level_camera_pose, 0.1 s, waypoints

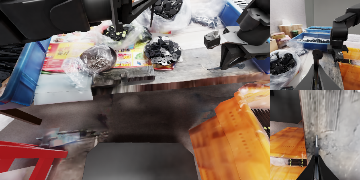R 262 269 237, -1 100 -6, -9 6 99, 6. L 33 117 287, 95 3 32, 32 1 -95, 7. Base. Camera 292, 0 87 50, 100 0 0
R566567309499600494491506599006 L508529322595503532532501405007 B500500500

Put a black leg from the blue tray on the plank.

R566568309499600495491505599001 L510529321595501531531501405002
